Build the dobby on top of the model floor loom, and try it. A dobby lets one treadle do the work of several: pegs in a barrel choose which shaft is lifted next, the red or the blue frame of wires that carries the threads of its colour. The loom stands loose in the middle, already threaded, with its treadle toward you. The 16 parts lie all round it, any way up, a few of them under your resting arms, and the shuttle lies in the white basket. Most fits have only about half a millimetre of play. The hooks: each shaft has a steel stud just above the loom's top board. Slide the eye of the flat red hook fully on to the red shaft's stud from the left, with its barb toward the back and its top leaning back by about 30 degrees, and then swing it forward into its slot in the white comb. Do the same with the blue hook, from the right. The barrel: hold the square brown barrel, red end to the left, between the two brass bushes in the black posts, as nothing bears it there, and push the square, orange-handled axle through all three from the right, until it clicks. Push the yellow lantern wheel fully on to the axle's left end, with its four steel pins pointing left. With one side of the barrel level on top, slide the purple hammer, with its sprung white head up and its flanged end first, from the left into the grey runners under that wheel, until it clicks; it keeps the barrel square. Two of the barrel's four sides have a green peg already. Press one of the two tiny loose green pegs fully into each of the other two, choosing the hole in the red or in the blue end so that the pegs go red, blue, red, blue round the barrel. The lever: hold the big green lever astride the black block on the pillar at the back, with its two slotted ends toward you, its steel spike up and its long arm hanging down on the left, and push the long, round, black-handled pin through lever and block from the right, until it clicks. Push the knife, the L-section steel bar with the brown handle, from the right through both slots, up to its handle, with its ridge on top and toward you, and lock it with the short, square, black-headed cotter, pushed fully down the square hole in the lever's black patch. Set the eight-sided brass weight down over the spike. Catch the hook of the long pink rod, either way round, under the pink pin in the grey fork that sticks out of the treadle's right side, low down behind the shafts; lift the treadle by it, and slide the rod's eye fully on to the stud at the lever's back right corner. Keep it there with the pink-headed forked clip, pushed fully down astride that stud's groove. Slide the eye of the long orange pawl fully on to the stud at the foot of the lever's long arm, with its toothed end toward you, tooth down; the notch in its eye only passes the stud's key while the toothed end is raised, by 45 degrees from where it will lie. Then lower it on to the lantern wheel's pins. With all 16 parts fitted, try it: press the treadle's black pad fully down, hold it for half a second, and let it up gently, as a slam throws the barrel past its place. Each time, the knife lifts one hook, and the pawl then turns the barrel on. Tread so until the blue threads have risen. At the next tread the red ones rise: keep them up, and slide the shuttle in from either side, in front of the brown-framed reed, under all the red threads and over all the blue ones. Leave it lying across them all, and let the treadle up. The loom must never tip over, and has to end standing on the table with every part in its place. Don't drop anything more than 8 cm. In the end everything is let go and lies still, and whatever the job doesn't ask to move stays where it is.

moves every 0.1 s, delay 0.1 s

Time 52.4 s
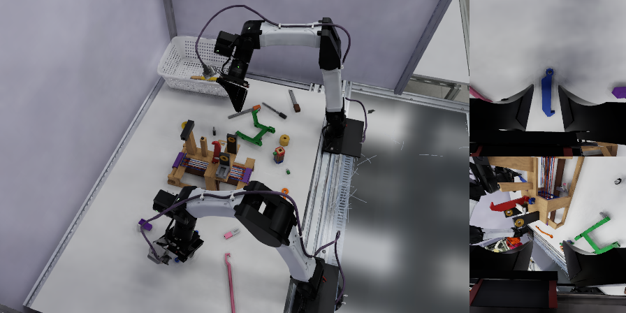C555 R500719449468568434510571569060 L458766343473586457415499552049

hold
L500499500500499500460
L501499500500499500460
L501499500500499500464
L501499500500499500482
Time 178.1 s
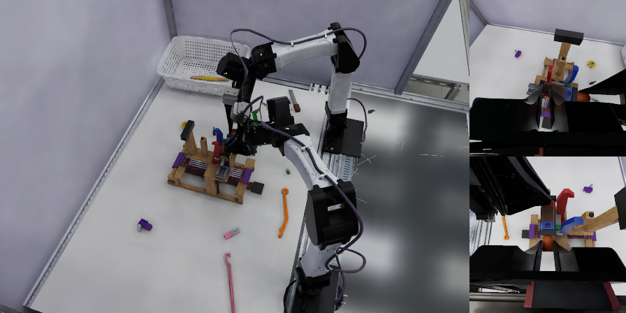C555 R497717421474549417404498529020 L491710405406532511511499599011

L500504501
L500504500
L500504500
L500504501
L500505501
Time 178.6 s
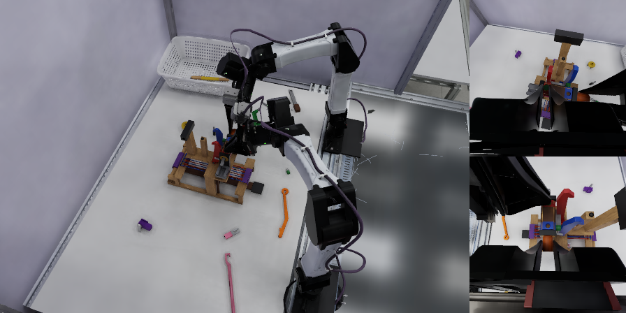C555 R497717421474549417404498529020 L491710405405531510510498599011

L501505501
L501506501500501500490
L501506501
L500507501
L500507501499501500491
L500507501
L500507501
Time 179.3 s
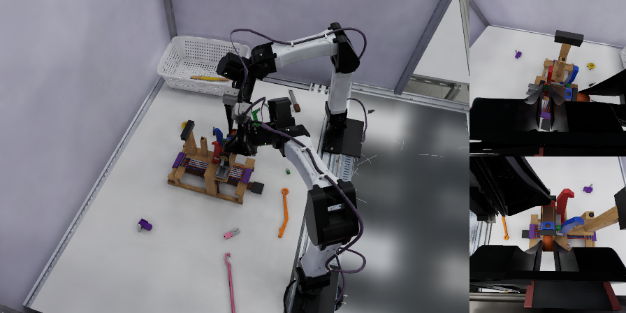C555 R497717421474549417404498529020 L491710404405529510510498600011

L500507501
L500507501
L500507501
L500508501
L500507501
L500507501
L500508501
L499508501
L498509500499501499491
L498509500
L498509500
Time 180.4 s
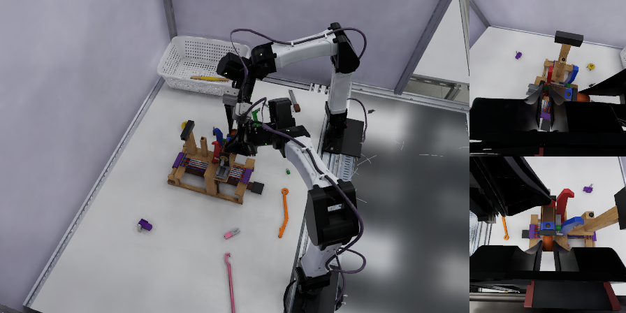C555 R497717421474549417404498529020 L491710404405528510509498600011

L498509500
L498509500
L498509500
L498509500
L498509500
L498509500
L498509500
L499510500499502499490
L500510501
L500511501
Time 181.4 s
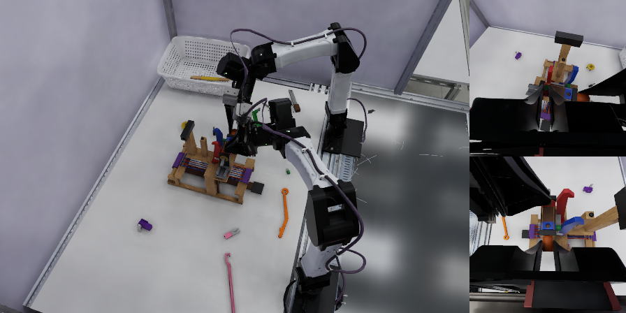C555 R497717421474549417404498529020 L491710404404528510509497599011

L500511501
L500511501497502499491
L500511501497502499491
L500511501497502499491
L499511501498502498491
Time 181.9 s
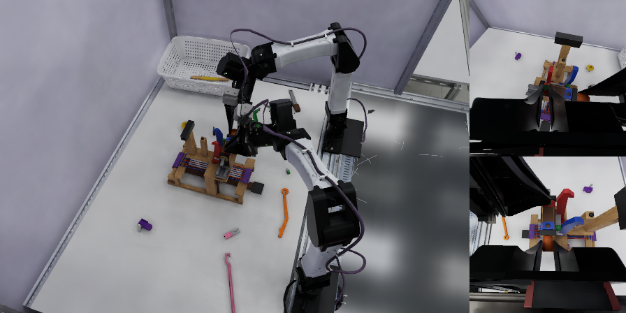C555 R497717421474549417404498529020 L492710404404526510509497599011

L499511501498502498491
L499511501498502498491
L499511501498502498491
L499511501498501498491
L499511501498501498491
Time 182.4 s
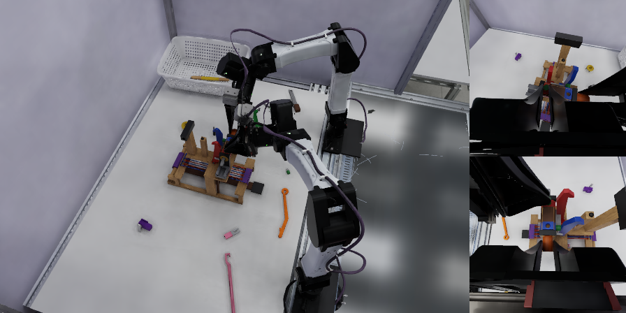C555 R497717421474549417404498529020 L492710404404526510510497599011

L498512500498501498490
L498512500498501498491
L497513500498501498491
L497513500498501498491
L497513500497501498490
L498513500497501498491
L497513500497501498491
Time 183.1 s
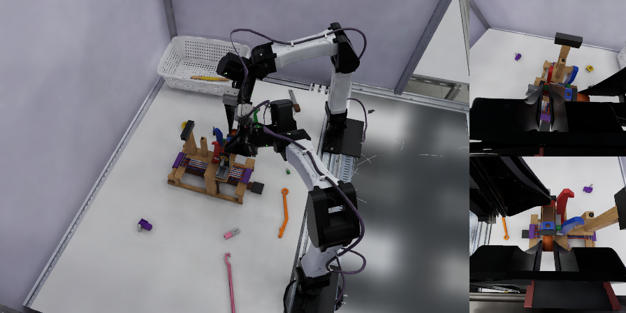C555 R497717421474549417404498529020 L492710404404525510509496599011

L497513500497501498491
L498513500497501498491
L498513500497501498491
L497513500497501498491
L498511500497501498491
L498510500497501498491
L498508500497501498491
L498506500497501498491
L498505500497501498491
L499503500497501498491
L499501500497502498491
L499500500497502498491
L499500501497502498527
L499500501497501498527
L499499500498501498523
L497496500
L497496500
L497496500
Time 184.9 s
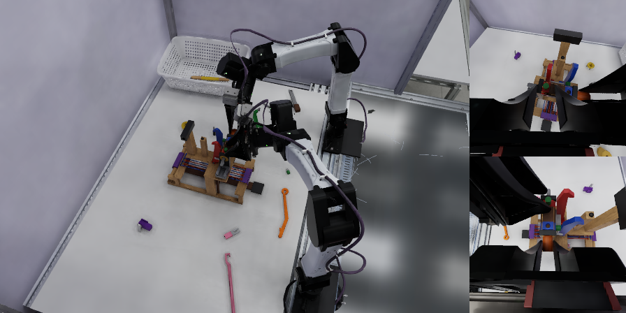C555 R497717421474549417404498529020 L492711405405528511511498599036

L497496500
L497496500
L498496500
L504494500
L508493500
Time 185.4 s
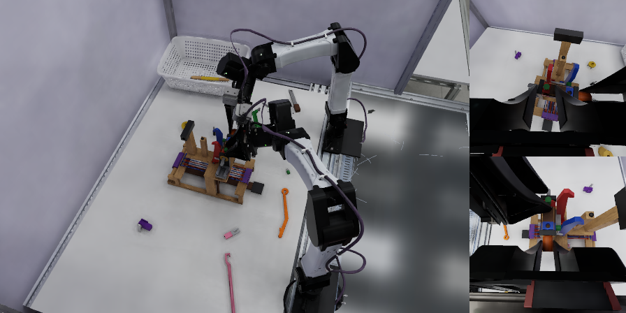C555 R497717421474549417404498529020 L492711405405529511511500599036

L511493499
L510492500
L512492500
L513491499
L514490499
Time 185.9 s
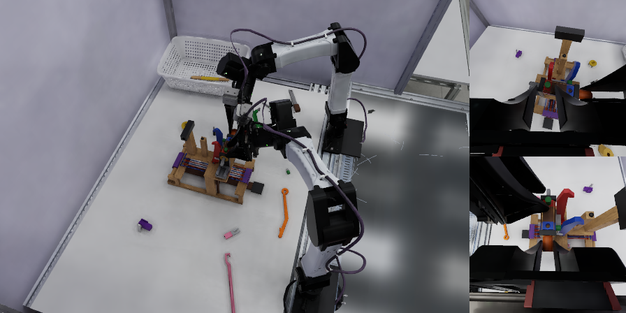C555 R497717421474549417404498529020 L493711404405530510511500599036

L514489499502499502500
L513489499503500502500
L509489499503499503500
L506489498503499503500
L504489498504498503500
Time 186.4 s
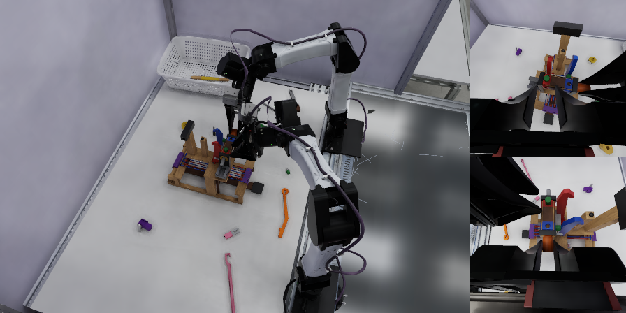C555 R497717421474549417404498529020 L496711404406531511512501599036

L504488499504498504500
L504488499504498504500
L504487500504499504500
L503488500504499503500
L501489499504499502500
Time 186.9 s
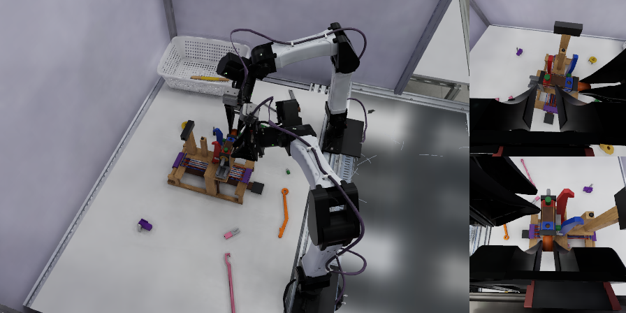C555 R497717421474549417404498529020 L497711404405530511512502599036

L500490499504499502500
L500491500504499501500
L500493500503500501500
L500495501
hold
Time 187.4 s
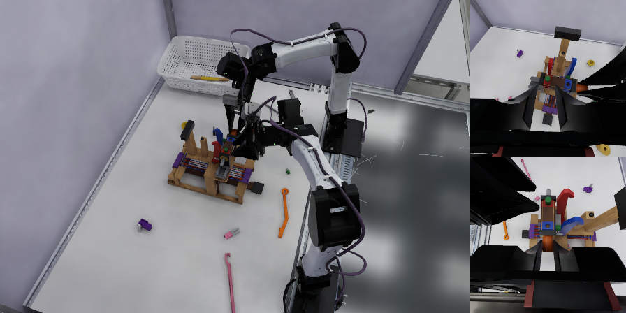C555 R497717421474549417404498529020 L497709404405528510510499599036

hold
L501503500
L501503500
L501503500
L500503500
L500503500
L500503500
L500503500
L500503500
L500503500
L500503500
L500503500
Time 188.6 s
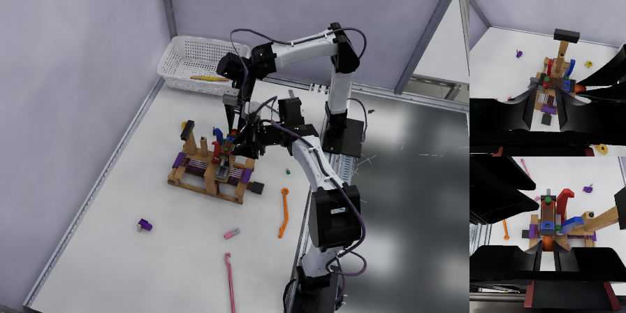C555 R497717421474549417404498529020 L497708404404528511511498599036

R500500500500500500525 L500502500
R500500500500500500525 L500502500
R500500500500500500523 L500503500
R494502508502503501500 L500502500
R493502509502504501500 L500502500
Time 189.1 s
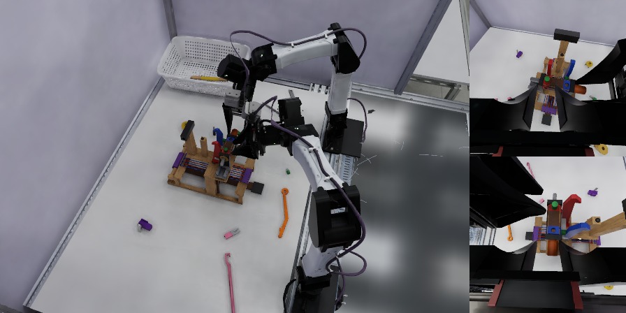C555 R499717419477548415403500526044 L497708404404528511511498599036

R493502509502504501500 L500502500
R493502508502503501500 L500502500
R494502506502503501500 L500502500
R494502506502502501500 L500502500
R495495507502502501500 L500502500
R496489508 L500502500
R498483508 L500502500
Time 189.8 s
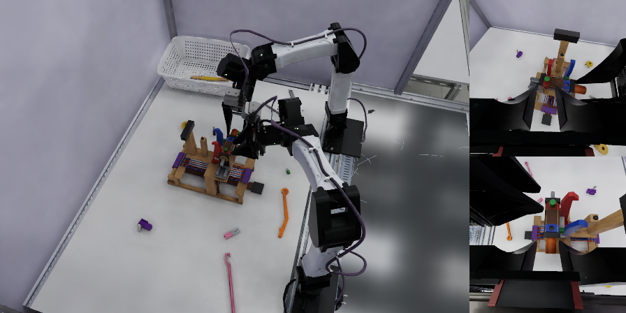C555 R499717420476548416404499527044 L497708404404528511511498599036

R500479507 L500502500
R502486504 L500502500
R503493502 L500502500
R503499501 L500502500
R502500500
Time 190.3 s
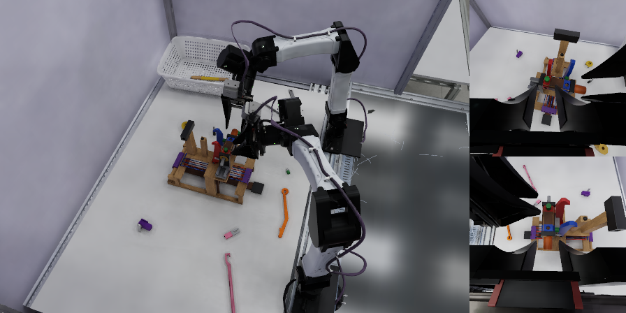C555 R498711422474548416404498529044 L497708404405528511511498599036

hold
hold
hold
hold
hold
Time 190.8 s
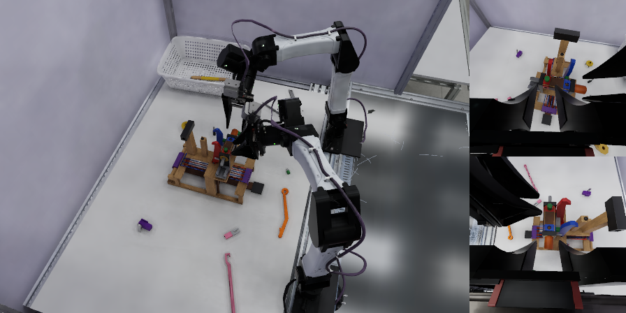C555 R498711422475549416404498528044 L497708404405528511511498599036

hold
hold
R503491511500500506506 L513500498501499498500
R506481521500500511506 L525499496503499496500
R509482528500499518505 L528501490508497491524
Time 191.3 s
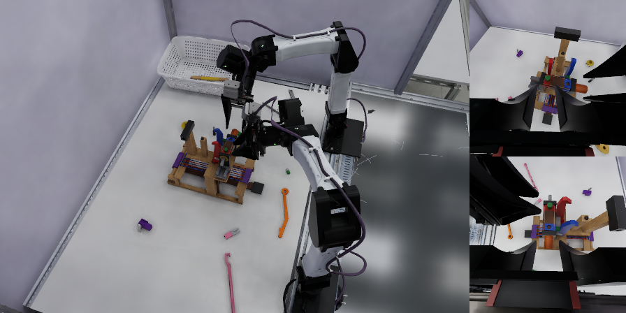C555 R498711424474549417404497528047 L498709403405529511511499599036

R514483529499497523500 L523500485515494488524
R517491520499495526500 L511504479518490485517
R513497514500493529500 L506506477520489483500
R507501507500493531500 L502503476523488482500
R503502505501493532500 L499502475524487482500
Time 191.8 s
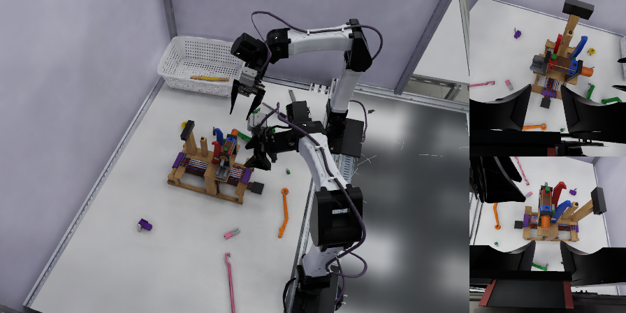C555 R502710435463545419407475529049 L506715400410542510505488599059

R501502499502494533500 L498506476523487482500
R499501495502494534500 L499510478522488481500
R498501488502494535500 L500513481521488481500
R497499484502495535500 L500512482521488482500
R492497476501496530500 L501509485521489483500
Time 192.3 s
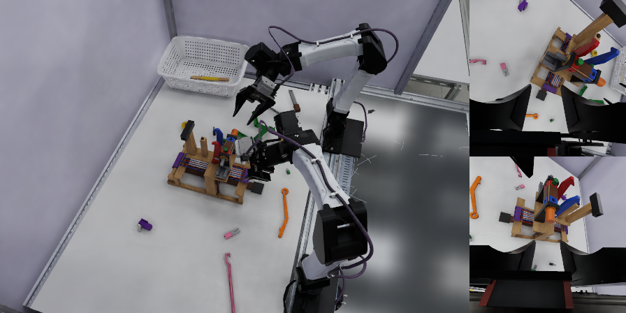C555 R504717436454536419418448524049 L505719391420559508486468594059

R489492472501496525500 L501506488520490486500
R485489475500499520500 L501503493518491488500
R488491484499501513500 L501498498515494492500
R493498492498502507500 L499498499516493492500
R496502497498502503500 L498499497517493492500
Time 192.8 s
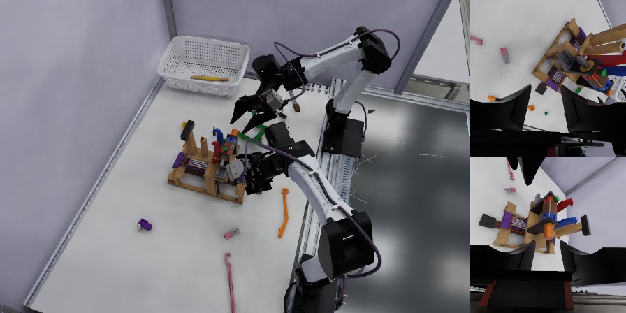C555 R501716428451525417433428518049 L505725386429570510471458586059

R499503499 L497499495517492492500
R501505498 L498495498515493495500
R502506498 L498493501514494495500
R502506498 L498495501514494495500
R502505498 L496497498515493494500
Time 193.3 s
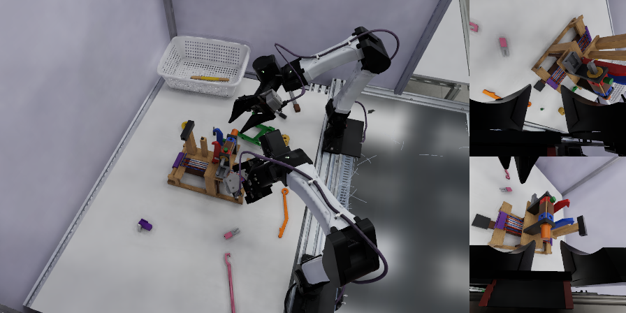C555 R500716428450523417435426519050 L505727383435575513461453579059

R501502498 L497497497515493494500
L497493500513494496500
L498491503511496498500
L498490505509497500500
L497491504507497501500
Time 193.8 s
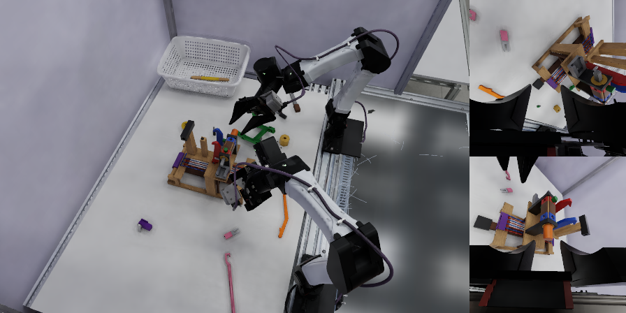C555 R501716427449523417434427520050 L505729382440578516453450573059

L496490503507497501500
L496489502506497501500
L496490502505498501500
L497493501504499501500
L499496502
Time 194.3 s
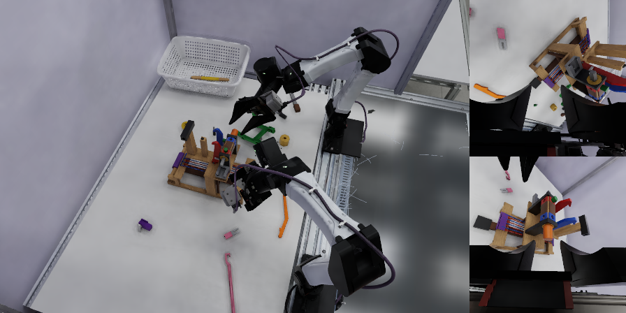C555 R501716427449523417434427520050 L505728382440578518452446569059

L499497502
hold
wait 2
R498501496
R495503492
R494503492500501499500
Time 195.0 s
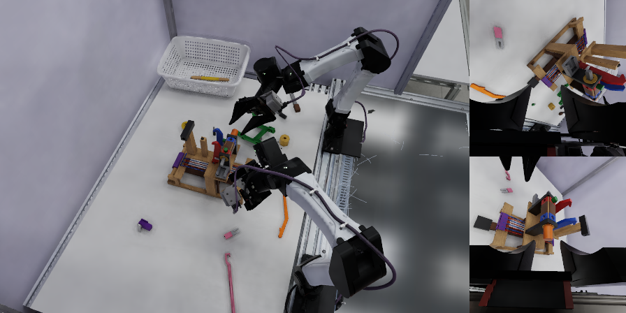C555 R501717426450523417434427520050 L505727382439577520452444568059

R492502492
R491499494
R490496495
R490496495
R489495495
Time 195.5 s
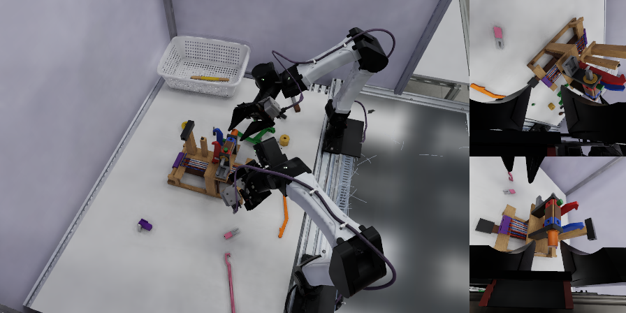C555 R500720423450525417432429519050 L505727382439577520452444568059

R490493494499501503500
R490491495499501503500
R491489497499501503500
R491488499499501503500
R492488500499501504500
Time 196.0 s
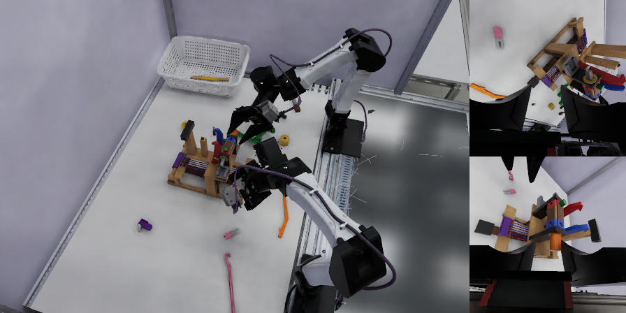C555 R499721421451526417432430519050 L505727382439577520452444568059

R492487500499501504500
R492487500499501504500
R492487500499501504500
R493488499499501503500
R494490499
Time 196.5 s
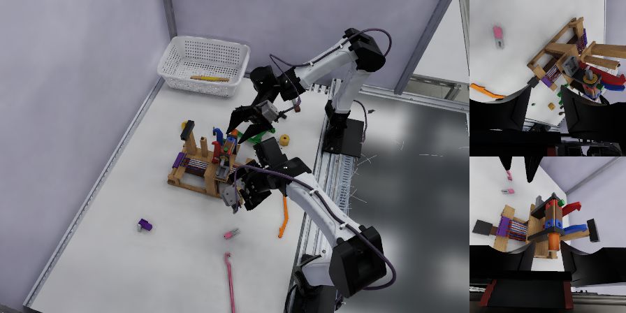C555 R498720421450525417433429519050 L505727382439577520452444568059

R497494499
hold
hold
R500501500500500500460
R500501500500500500460
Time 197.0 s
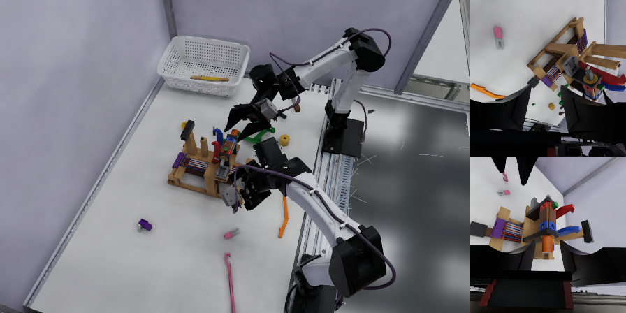C555 R497718421449523417434428520044 L505727383439577520452445568059

R500500500500500500463
R501500500500500500481
R501500500500500500481
R501500500500500500481
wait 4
R500500500498500493490
R500501501496500487490
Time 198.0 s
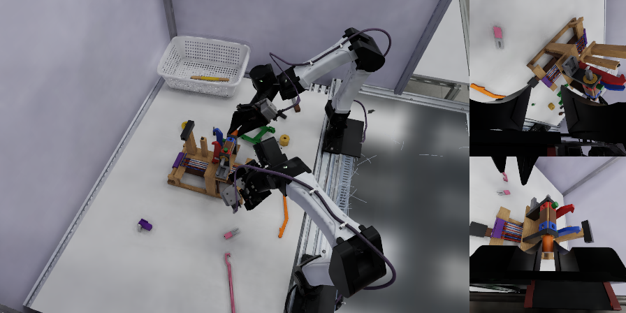C555 R497718421449523417434428521020 L504727383439577520452444568059

R500501501494500480490
R500501500493499477490
R500501500492499476490
R500501500492499476490
R500501500492500476490
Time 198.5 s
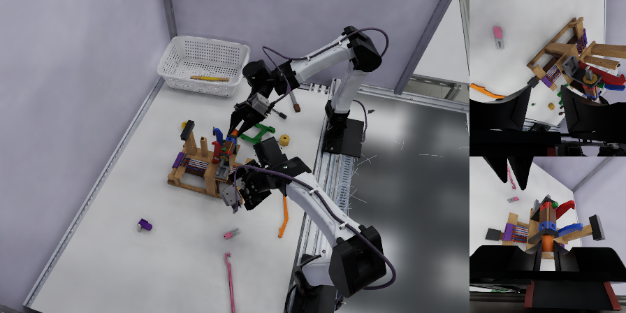C555 R497718421455529416419446525020 L504727383439577520452444568059

R500501500492500476490
R500501500492500476490
R500501500492499476490
R501501500492499476490
R501501501492499477490
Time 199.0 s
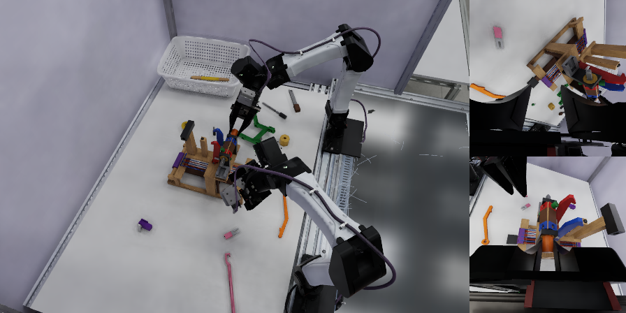C555 R497719421464533413408475529020 L504727383439577520452444568059

R501501501493499477490
R501500500492499477490
R501500500492499477490
R501500500492500477490
R501500500492500477490
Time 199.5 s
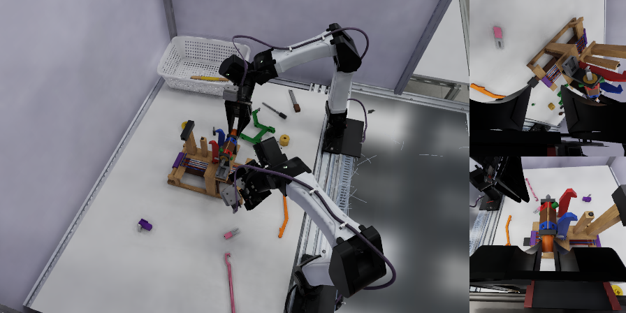C555 R497719421474534410405505530020 L504727383439577520452444568059

R501500500492499477490
R501500501492499476490
R501500501492499476490
R501500501492500477490
R501500501492500478490
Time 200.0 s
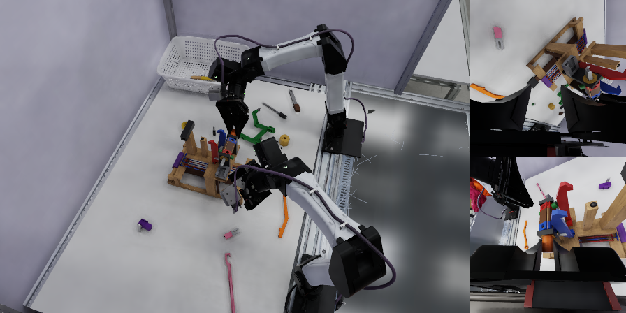C555 R497719421484533407411536528020 L504727383439577520452444568059

R501500501491500478490
R501499501491500476490
R501499501491500476490
R501499501491500476490
R501499501493500483490
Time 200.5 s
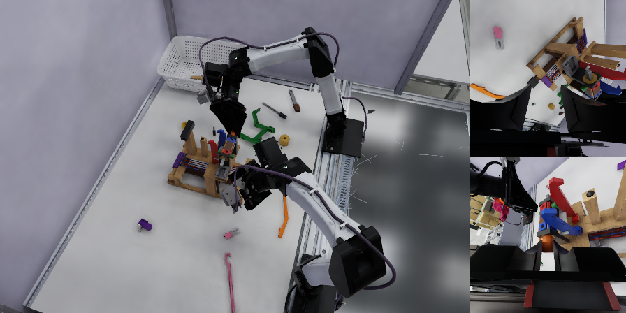C555 R498719421492528404425562524020 L504727383439577520452444568059

R500499501495500490490
R500500501497500496490
R500500501497500497490
R500500501497500498490
R500499501497500498490 L507503506497507499483
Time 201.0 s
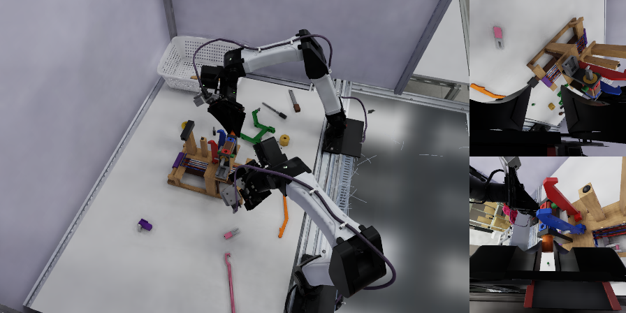C555 R498719421495526404431569522020 L505727383439577520452445568059

R500499501497500498490 L513506512494515497483
R500499501498500498490 L519507517492521495487
L523508519491525494500
L526508519491527495500
L528508518490529495500
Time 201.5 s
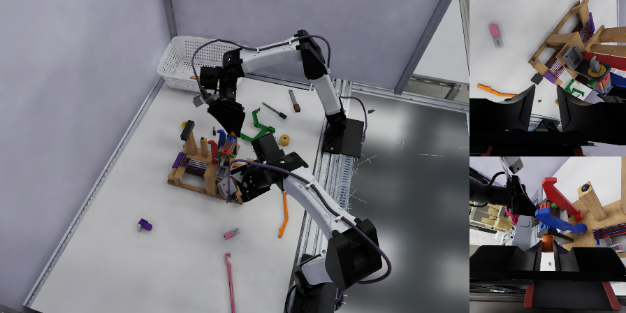C555 R498719421495524403433571521020 L507728386446581523462452579043

L529507516490529496500
L529506515490529496500
L529506514490529497500
L529506513489529497500
L528506513489529497500
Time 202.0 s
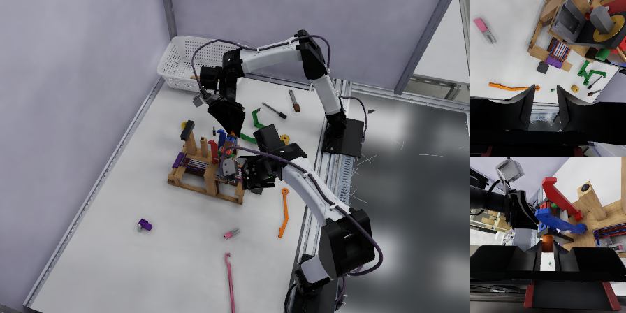C555 R498719421495524403433572521020 L515730392458586529488463592043

L528506512489529497500
L528506511489529498500
L528506510489529498500
L528506511489529499500
L527506510490528499500
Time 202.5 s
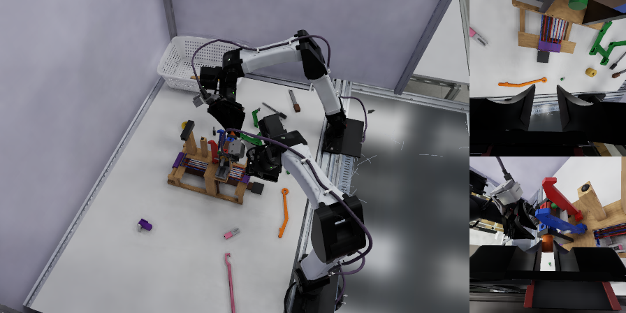C555 R498719421495524403433571521020 L523732397469591529518476595043

L527507510490528499500
L526507510490528499500
L526508511490529499500
L526509512490529499500
L526510511490529499500
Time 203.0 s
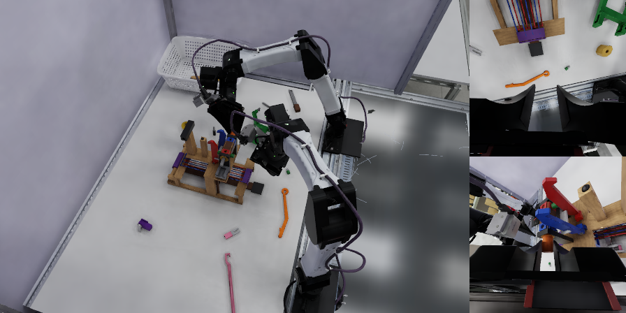C555 R498719421495524403433571521020 L531734402478594526548487587043

L526511512491529499500
L526512512491529499500
L526514513492529499500
L526517514492529499500
L526520515492529499500
